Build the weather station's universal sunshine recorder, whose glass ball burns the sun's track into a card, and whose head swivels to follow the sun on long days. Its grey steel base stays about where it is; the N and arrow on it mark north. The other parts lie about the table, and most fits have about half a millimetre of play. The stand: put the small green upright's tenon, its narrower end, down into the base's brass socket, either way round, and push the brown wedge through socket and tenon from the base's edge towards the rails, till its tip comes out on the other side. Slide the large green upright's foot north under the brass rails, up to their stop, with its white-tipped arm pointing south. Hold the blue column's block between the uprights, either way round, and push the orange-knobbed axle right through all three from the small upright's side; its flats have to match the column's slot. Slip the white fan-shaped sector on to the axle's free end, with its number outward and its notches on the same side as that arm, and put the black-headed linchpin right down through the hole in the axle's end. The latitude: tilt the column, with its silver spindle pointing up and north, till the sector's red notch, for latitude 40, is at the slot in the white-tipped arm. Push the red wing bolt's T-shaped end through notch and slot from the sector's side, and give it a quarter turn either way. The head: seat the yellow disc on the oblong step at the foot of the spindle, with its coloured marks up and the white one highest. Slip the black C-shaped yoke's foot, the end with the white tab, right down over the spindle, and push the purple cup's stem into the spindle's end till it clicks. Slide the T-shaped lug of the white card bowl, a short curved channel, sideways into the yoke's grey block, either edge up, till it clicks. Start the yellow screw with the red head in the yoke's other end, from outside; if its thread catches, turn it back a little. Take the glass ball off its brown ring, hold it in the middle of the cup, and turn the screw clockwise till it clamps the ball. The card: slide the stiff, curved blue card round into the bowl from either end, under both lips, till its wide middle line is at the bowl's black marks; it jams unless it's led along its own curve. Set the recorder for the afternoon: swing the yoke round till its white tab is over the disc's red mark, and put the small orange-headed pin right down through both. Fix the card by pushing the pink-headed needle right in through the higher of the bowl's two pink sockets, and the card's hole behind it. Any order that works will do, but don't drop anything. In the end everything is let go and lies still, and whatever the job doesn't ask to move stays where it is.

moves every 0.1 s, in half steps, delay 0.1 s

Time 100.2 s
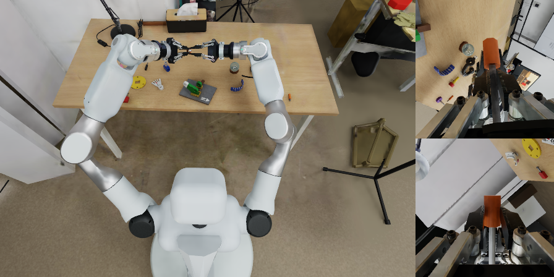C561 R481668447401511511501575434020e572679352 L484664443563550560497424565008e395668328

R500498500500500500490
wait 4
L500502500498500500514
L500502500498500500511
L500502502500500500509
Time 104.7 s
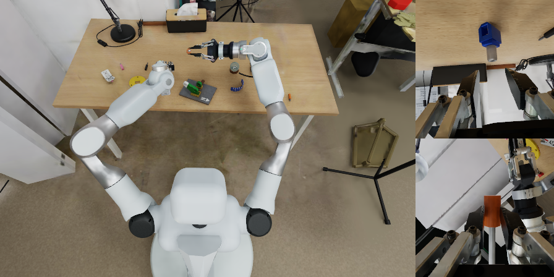C561 R481669447401512511502575434020e575685354 L448703467490549586401498490032e398670333

L500514500
L498512502500498498500
L498512502
L498512502500498498500
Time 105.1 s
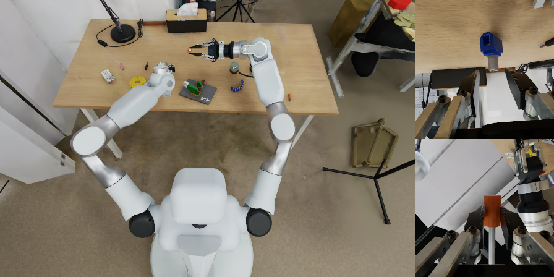C561 R481668447401511511501575434020e575686354 L449706468490550586401499489032e398671334

L498508502e504494499
Le505492497
L500494498
L504490499
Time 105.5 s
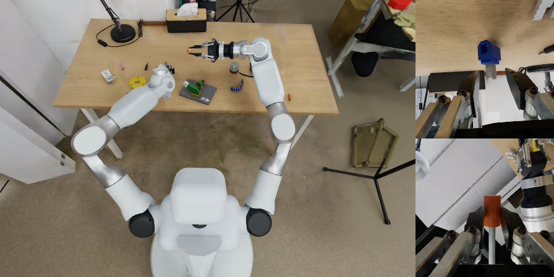C561 R481668447401511510502575434020e576686355 L448709468489550586401500487032e398671334

L504492499
L502494500
L502494500
hold
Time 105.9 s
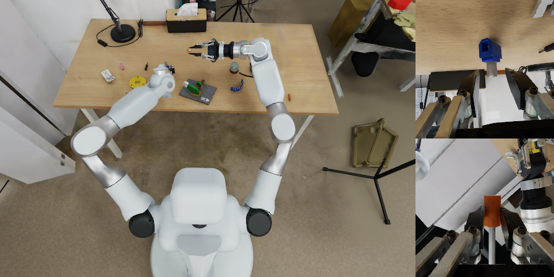C561 R481668447401511511502575434020e576686355 L448709468489550586401500488032e398670334

hold
hold
hold
L498506510
L496510518498498500500
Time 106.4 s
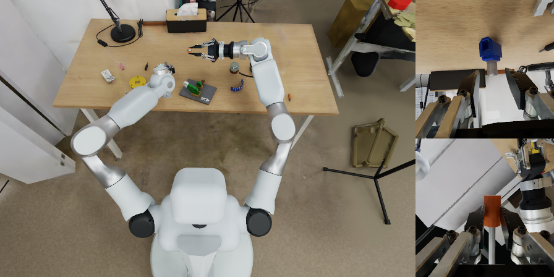C561 R481668447401511511502575434020e576686355 L448708468490550586401500488032e398670334

L494514521
L494514517
L493512513
L494512511
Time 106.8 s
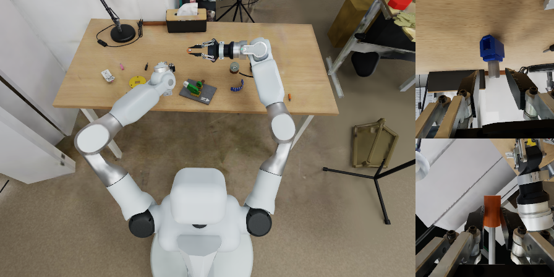C561 R481668447401511511501575434020e576686355 L448709471489550586401501487032e400671336

L496512511
L495514513
L496512511
L495508505500498502474
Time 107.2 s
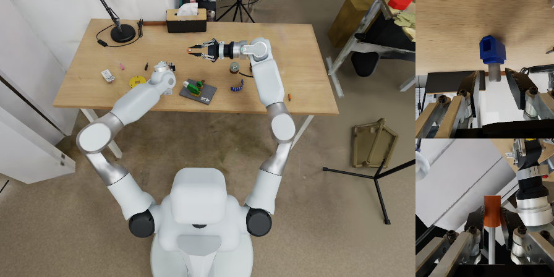C561 R481668447401511511501575434020e576686355 L448711474489550586401501487032e401671337

L496506501500498502474
L498506500500500502483
L496506499500500500492
L496506499500500500492
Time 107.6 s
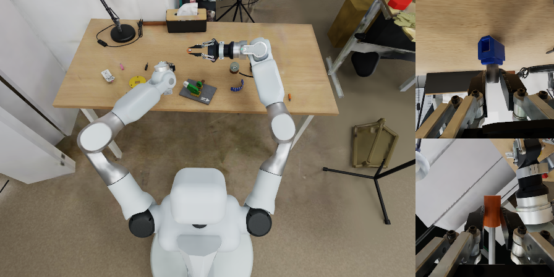C561 R481668447401511511501575434020e576686355 L447711474489550586401500487015e401672338

L498506500498500500492
L500506500
L500506500
L500506500
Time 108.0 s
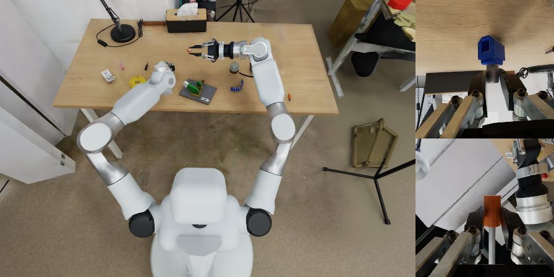C561 R481668447401511511501575434020e576686355 L447711474489550586401501486015e401672337

L500504500
L500504500
L500504500
L500504500
L500504498
L500504498
L500504498
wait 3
R509514508506502491490 L505478495499502504490
R517530518511504484490 L510452490499506506490
R523542525517506475490 L529448475499516514490
R525550528519506469490 L543446468504524521490
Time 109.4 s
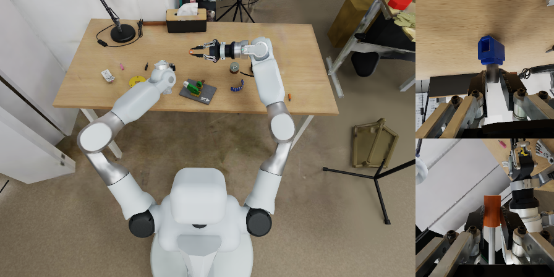C561 R484673450403518513506578438020e575685354 L449709472490553584401496490015e402670336

R529550530521506468490 L555458458501530525490
R530550533521508468490 L554466454499532524490
R530552531520508469490 L550462455501530525490
R527550528520506469490 L552464455501530525490e513458458
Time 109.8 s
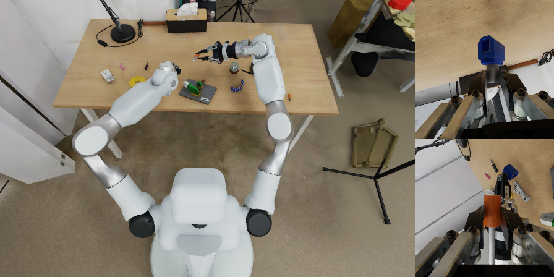C561 R490683456410537522522583449020e572683354 L459704464499553584403479512015e402666332

R527556528519506467490 L556464456501530525490e521450455
R529552528521506468490e507492493 L552460455503530527490
R525552526521506468490e512494492 L552462455503530525490
R524548523518504471490 L554466456501530525490e529458457
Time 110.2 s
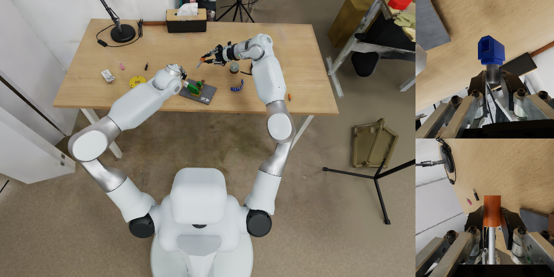C561 R497695463422553534539583460020e573680352 L470701455508556583414462533015e405658325

R524550523519504469490 L558464455501532525490e541450451
R527554528520506469490 L550460455503530527490
R524554521519506469490 L548464457501528527490
R525552515516506471490 L556466456501530525490e543462460
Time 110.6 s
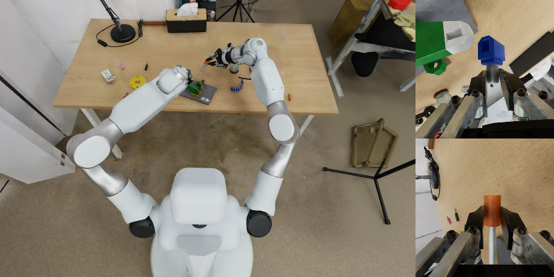C561 R501704469435561544553579469020e575677350 L479698447515559579429451550015e409652319

R505532487510502482490e526488481 L555460458501530523490e553458452
R491518463504500491490e533488476 L539458467504524521490
R483504464 L529464479505518515490
R486500479 L526480481503516513490e540476465
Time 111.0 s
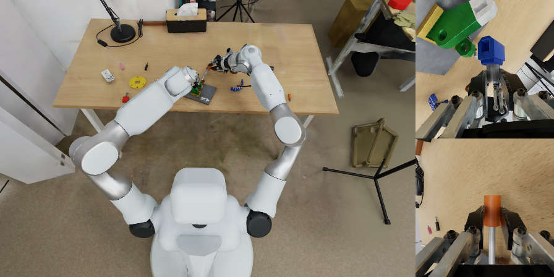C561 R504711468445566552563573474020e579674345 L490695437520565574452441565015e418646312

R499502494 L526486481502514511490e547474461
L520486484504512511490
L509484494505506505490
L505492497
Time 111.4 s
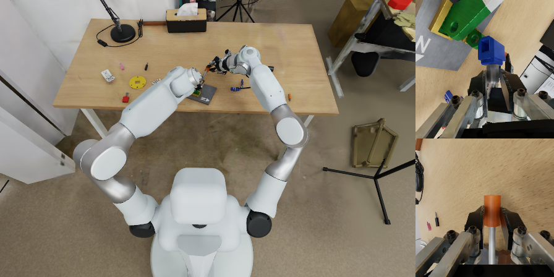C561 R503711466445566551563573474020e580673344 L495695434522567571462439569015e424642307

L504498499e520490482
L505502497504504503490e522490480
L502500498504502503490
L502500498
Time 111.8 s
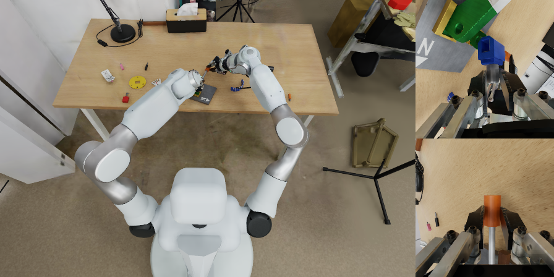C561 R503711466445566551563573474020e580673344 L495698434522567571463438569015e427641306

L504498499
L504494499
L504490501
L504486501
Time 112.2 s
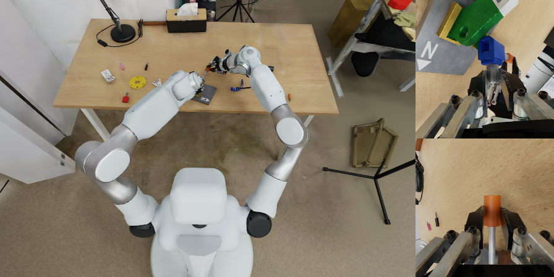C561 R503711466445566551563573474020e580673344 L495700433521567571463438569015e427641306

L504486501
L504486501
L504486501
L502488500
L502490500
L502494500
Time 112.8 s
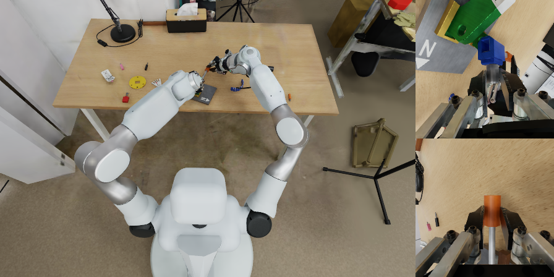C561 R503711466445566551563573474020e580673344 L495699433522566572463438569015e427641306

hold
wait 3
L500500500500502502490
L500502500497502504490
L500504500
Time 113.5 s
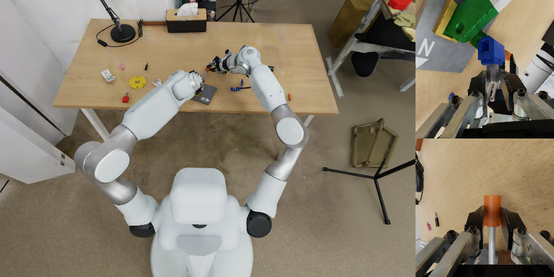C561 R503711466445566551563573474020e580673344 L496698433522566572464437569015e427641306

L498506502495502503490
L498512500495502503490
L500512500
L500514500
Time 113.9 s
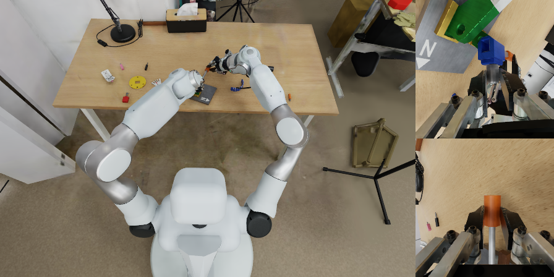C561 R503711466445566551563573474020e580673344 L495698433522568570465438570015e427641306

L500518498
L500516498
L500514498e509498498
L500510498e509498498
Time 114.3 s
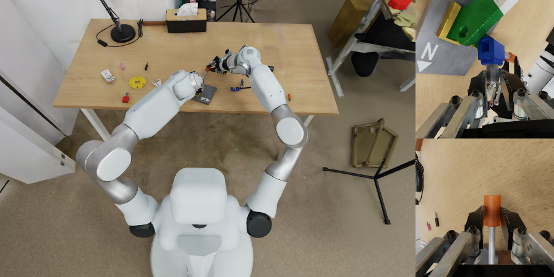C561 R503711466445566551563573474020e580673344 L496700434522568570465438570015e428641306

L498508498
L499508496
L499508496
L499508496
L500508498
L500506498
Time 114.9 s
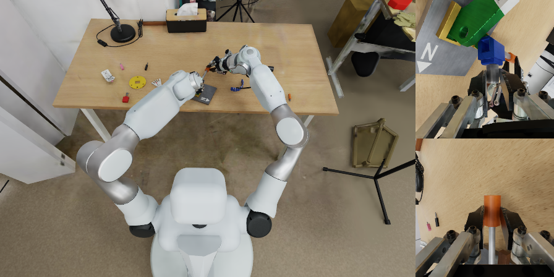C561 R503711466445566551563573474020e580673344 L496701434522567570465438570015e428641306

L500506498
L500506498
L500506498
L500506498
L500506498
L500506498
L500506498
L500506498
L500506498
L503504496496504499490
L505502495495506497490
L503502496495504495490
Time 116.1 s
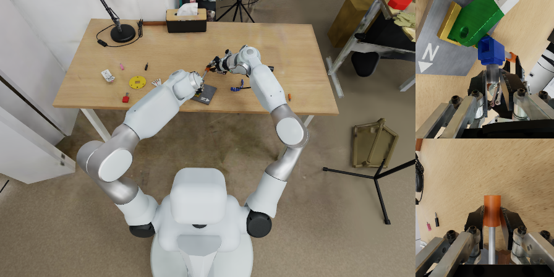C561 R503711466445566551563573474020e580673344 L496701433523568569467439572015e428641306

L501504496
L498504498
L498504500
L498506502
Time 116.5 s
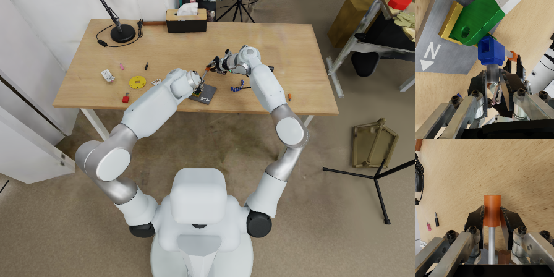C561 R503711466445566551563573474020e580673344 L496700433525569568466440573015e427641306

L497506504
L499506504
L501506506
L501506504
L504506503
L502508500
L498510498
L498510498
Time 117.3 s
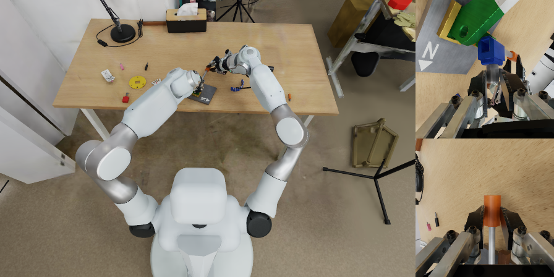C561 R503711466445566551563573474020e580673344 L496700434525569568467440573015e427642307

L500510498
L500510498
L498508498
L498510498
L500510498
L500510498
L500508498
L498508498
L498510498
L500510498
L500508498
L498510498
L500502498
L500496498498500502490
L500490500
L500484502498498502490
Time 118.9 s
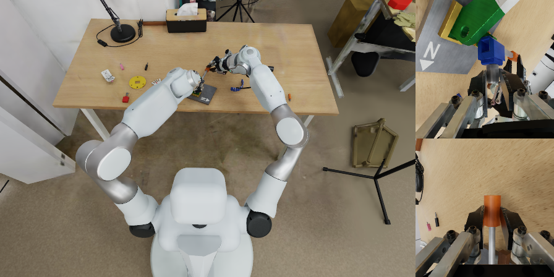C561 R503711466445566551563573474020e580673344 L496700433525570567467441573015e427641307

L499488504
L499490506
L499490506
L499488506
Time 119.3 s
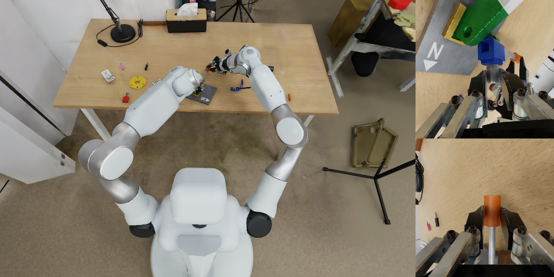C561 R503711466445566551563573474020e580673344 L496701433523571566467442575015e429641307

L499486506
L499486506
L499486506
L499486506
L499488504
L502490502
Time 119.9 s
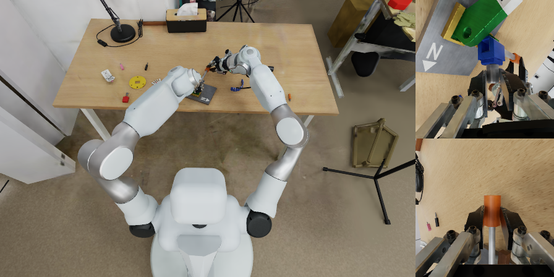C561 R503711466445566551563573474020e580673344 L496701433523571566467442574015e428641307

L502492502
L502494500
hold
hold
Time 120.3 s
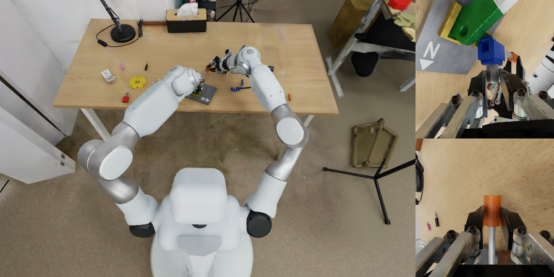C561 R503711466445566551563573474020e580673344 L496700433524570567467441574015e428641307

hold
hold
L500506500
L500510500
L500512498
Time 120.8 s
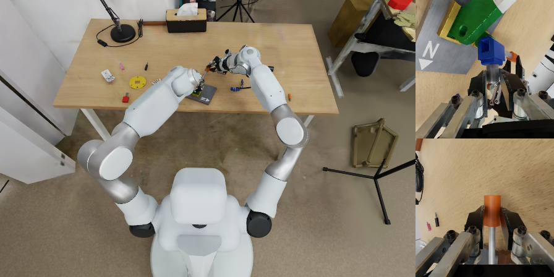C561 R503711466445566551563573474020e580673344 L496700433524570567467441573015e428641307

L500512498
L500512500
L500514498
L500512498
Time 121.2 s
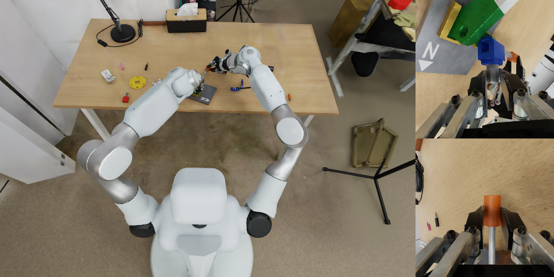C561 R503711466445566551563573474020e580673344 L496700434524570568467440573015e428641307

L500512498
L500512498
L500512498
L500512498
L500512498
L500512498
L500512498
L500512498
L500512498
L500512498
L500512498
L500512498
L501508494
L504506493
L502506492
L497506493
L497506495
L495508497
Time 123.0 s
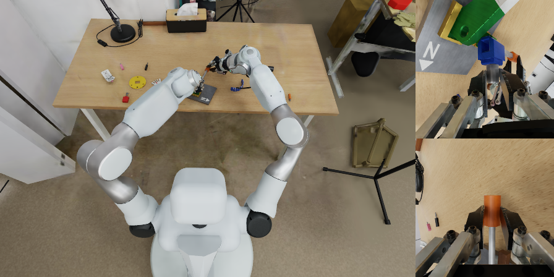C561 R503711466445566551563573474020e580673344 L496700433524570568466440573015e428641307

L496508501
L497508504
L499508504
L502508502
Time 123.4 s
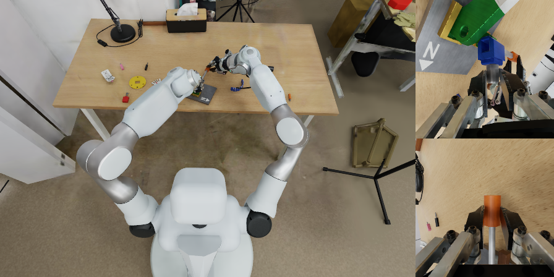C561 R503711466445566551563573474020e580673344 L496700434524570568467441573015e428642307

L502508498
L503510496
L501510496
L497512495
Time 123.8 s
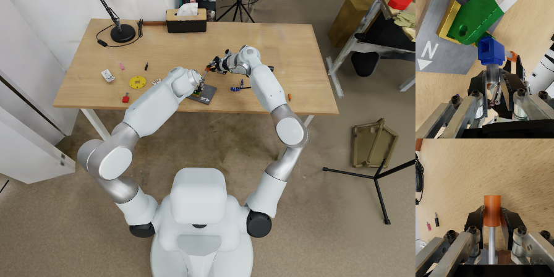C561 R503711466445566551563573474020e580673344 L496700434524570568466441573015e428642307

L497512495
L499512496
L499512496
L499512496
L499510496
L499510496
L499510496
L499510496
L499510496
L499510496
L499510496
L499510496
L499510496
L499504496
L499498496
L498492498
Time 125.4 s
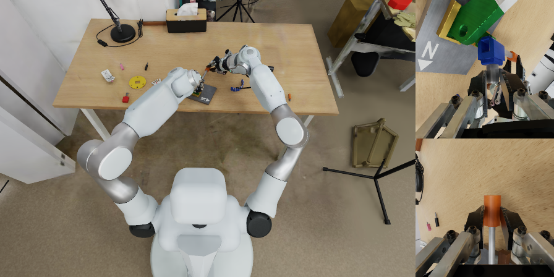C561 R503711466445566551563573474020e580673344 L496700434524570568467440573015e428642307

L498486500
L498490502
L499494506
L499492506
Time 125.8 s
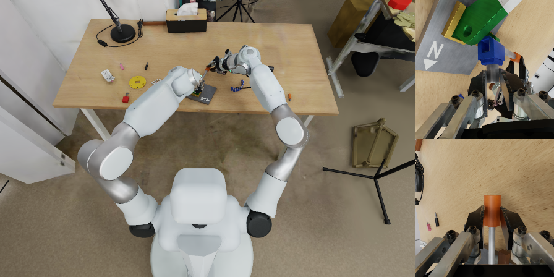C561 R503711466445566551563573474020e580673344 L496701433524571566467442574015e428641307

L499492504
L499488504
L499488504
L499488504
L499488504
L499488504
L499490504
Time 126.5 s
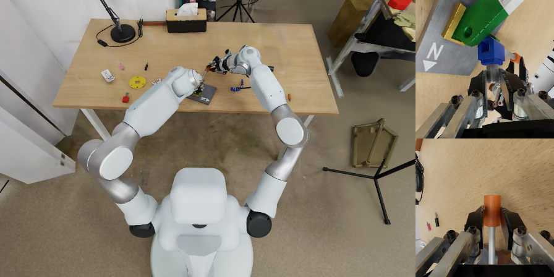C561 R503711466445566551563573474020e580673344 L496701433524571566467442574015e428641307

L500492502
hold
hold
hold
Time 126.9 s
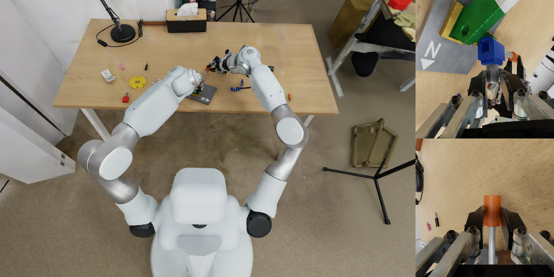C561 R503711466445566551563573474020e580673344 L496700433524571567467441574015e428641307

hold
L500504502498502500490
L501508504
L499512504
L500512500
L500510498
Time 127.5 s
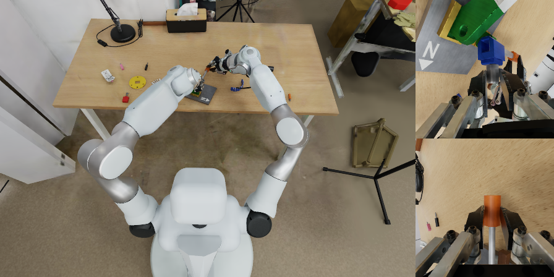C561 R503711466445566551563573474020e580673344 L496700434525570567467441574015e428642308

L500512498
L500512498
L501512496
L501512496
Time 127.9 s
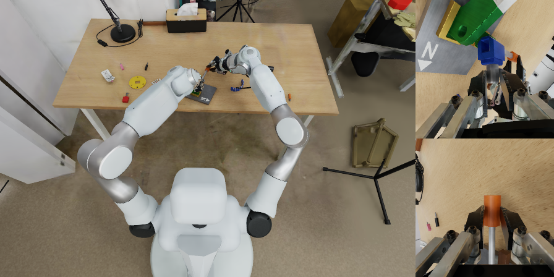C561 R503711466445566551563573474020e580673344 L496700434525570567467441574015e428642308

L501512496
L501512496
L501512496
L500510498
L500510498
L501510496
L501510496
L500510498
L500510498
L501510496
L501508494
L504504491
L502504490
L498506491
L497506495
L494506499
L496506501
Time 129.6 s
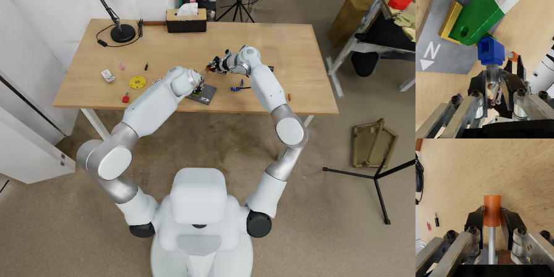C561 R503711466445566551563573474020e580673344 L496700433525570567467441574015e428642307

L497506504
L501506504
L503508505
L504508501
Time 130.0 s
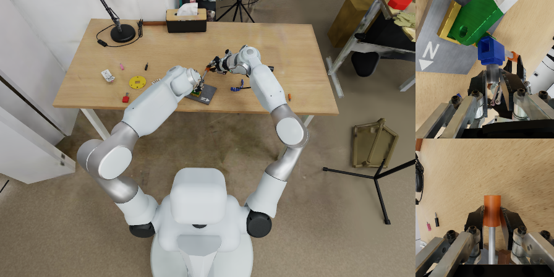C561 R503711466445566551563573474020e580673344 L496700434525570567467441574015e428642308

L505508497
L501510494
L499510494
L499510494
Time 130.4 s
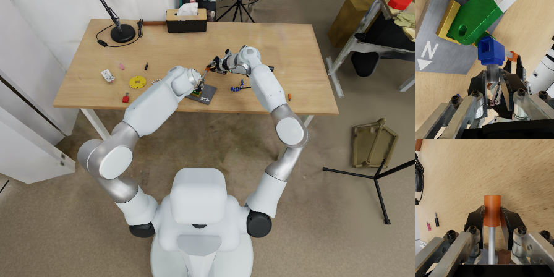C561 R503711466445566551563573474020e580673344 L496700434525570567467441574015e428642308

L499510496
L499510496
L499510496
L499510496
L499510496
L499510496
L499510496
L499510496
L499510496
L499510496
L499510496
L499510496
L499502496
L499496496
L500490498
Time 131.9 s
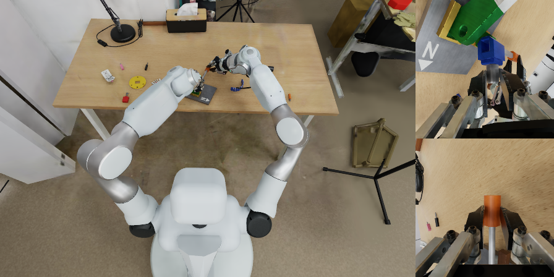C561 R503711466445566551563573474020e580673344 L496700434525570567467441574015e428642308

L500484500
L500490502
L497494505
L497494505
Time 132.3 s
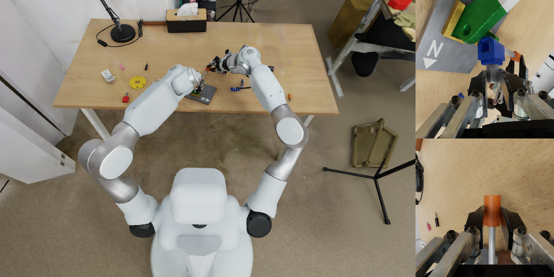C561 R503711466445566551563573474020e580673344 L496700433525572565468443575015e428642308

L499492504
L499490504
L499490504
L499490504
L499492504
L499492504
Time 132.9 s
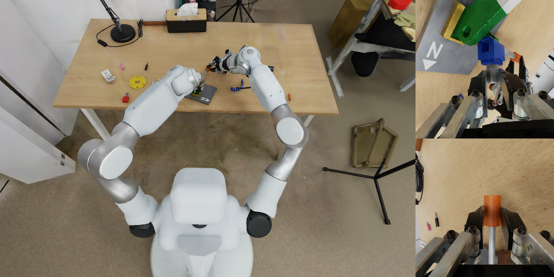C561 R503711466445566551563573474020e580673344 L496701433524571566467442575015e428642308

L500494502
hold
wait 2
L500504502
L500508502
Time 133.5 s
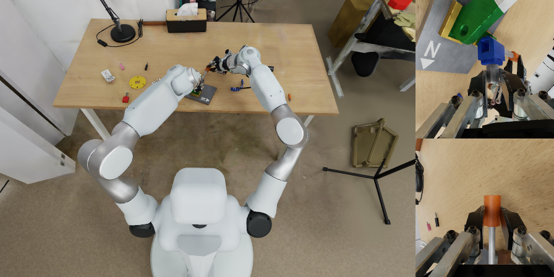C561 R503711466445566551563573474020e580673344 L496700433524571566467442574015e428642307

L500512500
L500514498
L500512498
L502512498
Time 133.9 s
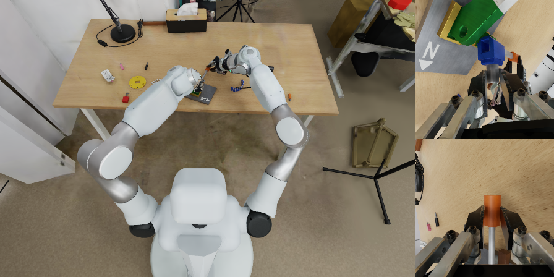C561 R503711466445566551563573474020e580673344 L496700434524570567467441574015e428642308

L502512498
L500512498
L500512498
L501512496
L501512496
L501512496
L501510496
L500510498
L500510498
L500510498
L500510498
L500510498
L500510498
L503506495
L508502491
L504504491
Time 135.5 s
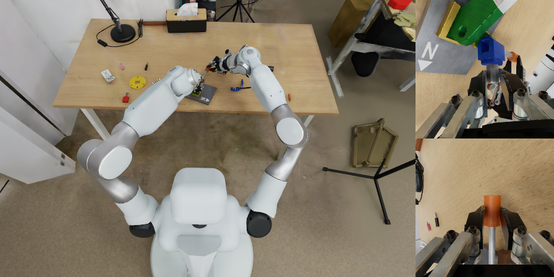C561 R503711466445566551563573474020e580673344 L496700434524570567467441574015e428642308

L500504490
L497504493
L495506497
L496506501
